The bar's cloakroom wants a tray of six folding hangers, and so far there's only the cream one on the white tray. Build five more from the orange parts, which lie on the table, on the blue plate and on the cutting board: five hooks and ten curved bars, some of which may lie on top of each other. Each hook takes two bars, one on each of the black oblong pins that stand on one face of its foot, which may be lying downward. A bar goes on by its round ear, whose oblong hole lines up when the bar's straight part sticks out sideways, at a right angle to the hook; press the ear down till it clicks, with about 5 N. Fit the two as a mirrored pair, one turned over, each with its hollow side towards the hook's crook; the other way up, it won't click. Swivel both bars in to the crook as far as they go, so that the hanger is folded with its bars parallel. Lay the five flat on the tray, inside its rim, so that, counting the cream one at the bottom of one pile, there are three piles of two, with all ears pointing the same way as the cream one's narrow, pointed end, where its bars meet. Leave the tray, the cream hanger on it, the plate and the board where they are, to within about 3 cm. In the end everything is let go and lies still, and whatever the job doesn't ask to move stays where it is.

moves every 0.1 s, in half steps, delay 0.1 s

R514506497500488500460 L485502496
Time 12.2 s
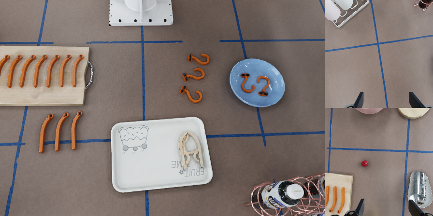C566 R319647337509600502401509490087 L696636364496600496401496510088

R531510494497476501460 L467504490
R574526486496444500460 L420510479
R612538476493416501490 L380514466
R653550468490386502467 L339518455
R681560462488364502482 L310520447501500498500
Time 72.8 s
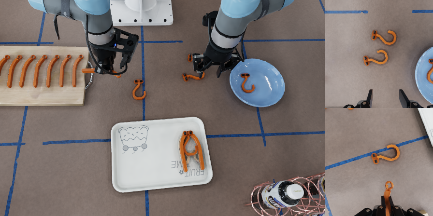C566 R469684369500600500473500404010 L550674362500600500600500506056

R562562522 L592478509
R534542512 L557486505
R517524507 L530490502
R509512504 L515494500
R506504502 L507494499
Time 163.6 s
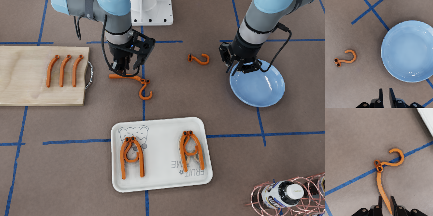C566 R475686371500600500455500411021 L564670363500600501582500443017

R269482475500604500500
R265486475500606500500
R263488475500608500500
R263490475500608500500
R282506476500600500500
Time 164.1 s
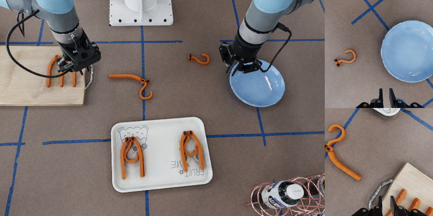C566 R441683368500600500416500446021 L564670363500600501582500443017

R303524478500590500500
R358542485500566500500
R408554491500542500500
R448546495500524500500
R473534497500512500500
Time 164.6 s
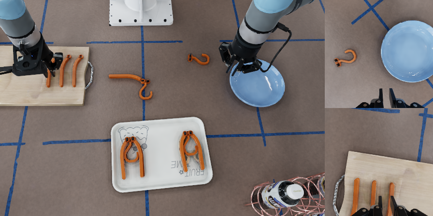C566 R415687365500600500401500485021 L564670363500600501582500443017

R486520498
R494512499
R496506500
R497504501
hold
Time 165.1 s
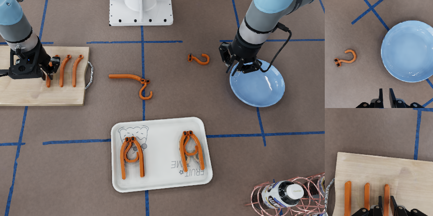C566 R413691364500600500401500488021 L564670363500600501582500443017

hold
hold
hold
R499498497 L487490501495490511527
R497498497 L472478499491482520527
R497504497 L431450499483456549527
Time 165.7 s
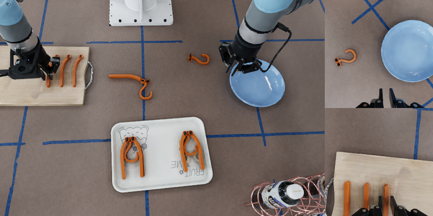C566 R412691365500600500401500489021 L564670363499600500583501444017

R497510497 L395424496477436575527
R497518497 L361398495486418605515
R499522497 L338378498496408627500
R499518497 L327368502517410642500
R501512498 L324360505537418653500
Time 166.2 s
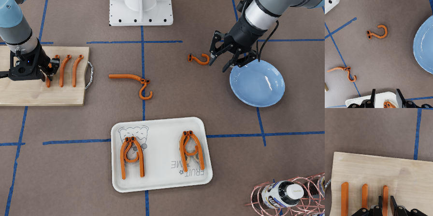C566 R412693364500600500401500488021 L548659361463591484590532472044

R503506499500500500491 L319356507560432660500
R503502499500500500491 L316350508578446668500
R503502499500500500479 L317348511596466667500
R503500499500500500479 L319348512607486666500
R500500500500500500484 L347366513602500644500
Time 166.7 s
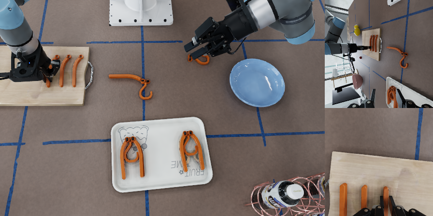C566 R412694364500600500401500488013 L523642360417552479551586510044

R500500500500500500488 L373384513591512622500
R500482500500500500490 L409414513569516588500
R500464500500500500490 L444444513545514556500
R522418499501502487490 L470470509526510531500
R545378496502504475490 L484488506513504514500
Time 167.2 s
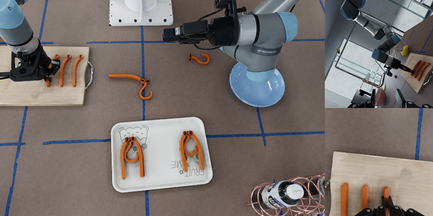C566 R412692364500600500401500488009 L506627361400505492501589545044

R591358491504506450490 L491496505506502507500
R632348487507510427490 L496500505
R665348486509512408490 L497500503
R684348483511514398490
R692350484513514393490
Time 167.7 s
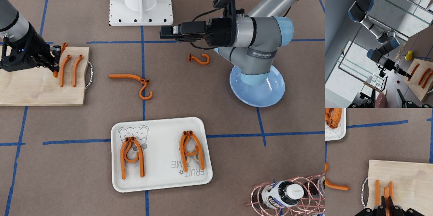C566 R428673363528596502404528493009 L505625362400500494497587549044

R696348484516512392490
R695348486517510390490
R694348485519510390490
R694348485521508389490
R691348486522506388490
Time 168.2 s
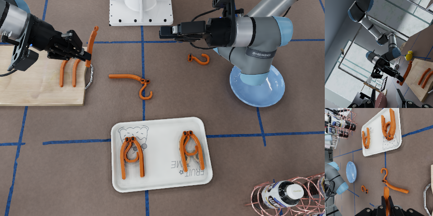C566 R461649359579561504439579504009 L505625362400500494497587548044

R688352489523504390490
R681356488523502395490
R649378492520502413490
R619402492515500430490
R576434496512500453490
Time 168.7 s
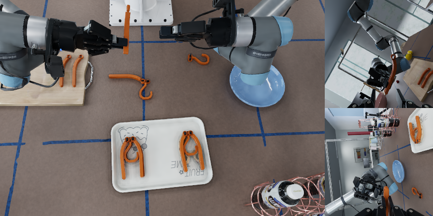C566 R486630357598517506483598514009 L505625362400500494497587548044

R545460497506500472490
R524478499504500485490
R511490500501500492490
R504494500
hold
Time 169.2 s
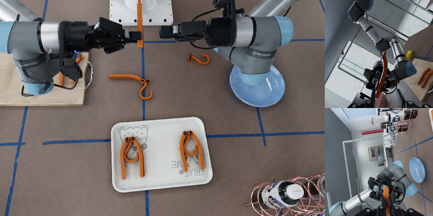C566 R493624356600501506498598517009 L505625362400500494497587548044

hold
hold
hold
L492494509500500500481
L484488522502502501481
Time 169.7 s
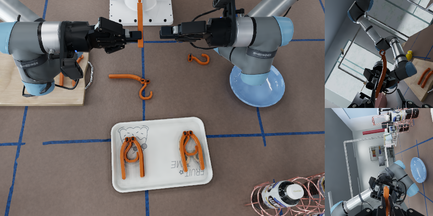C566 R493623356600499506499599517009 L505625362400500494497587548044

L464474548503502499481
L445464572503504497490
L433466569503504497492
L425472559
L433482541
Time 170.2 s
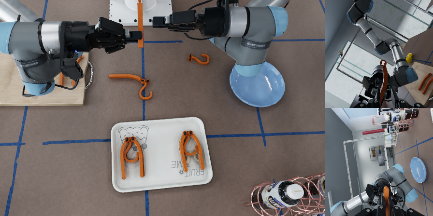C566 R494624356600500506499599517009 L499622368400501495498587549025

L443490526
L459494515
L475496509
L484498506
L491498505
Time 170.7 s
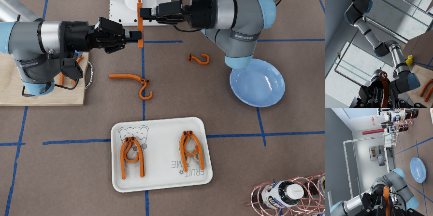C566 R493624357600500506499599517009 L492620372400502496499587550025

L494500504
L496500505
L497500503500500500489
L499500502500500500489
L499500502500500500476
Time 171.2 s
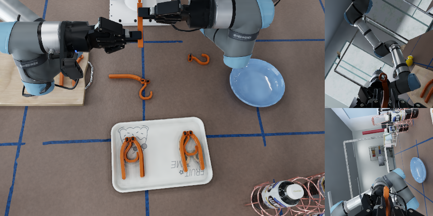C566 R493624357600500506499599517009 L491620372400502496499587550025

L500500500500500500476
L500500500500500500484
L500500500500500500486
L502502501500500500490
L502502501500500500490
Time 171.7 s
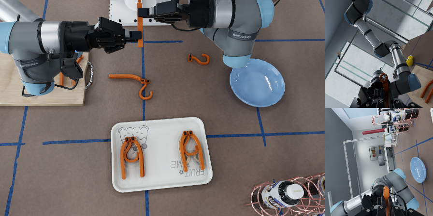C566 R493624357600500506499599517009 L491620372400501495499587550011

L502502501500500500490
hold
R500500500500500500514
R500500500500500500514
R500500500500500500514
R500500500500500500514
R483502499500500500511
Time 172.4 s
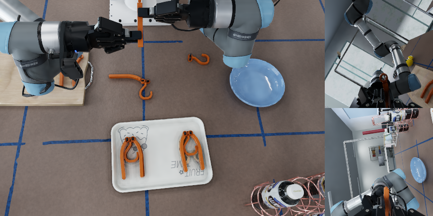C566 R493623356600500506499599517023 L491620373400501496499587550011

R468502499
R428518502486498507500 L516500498
R393534506472494514500 L533500499
R396578519434488533500 L575518497516496483490
R409618530402484547500 L612536492531492468490
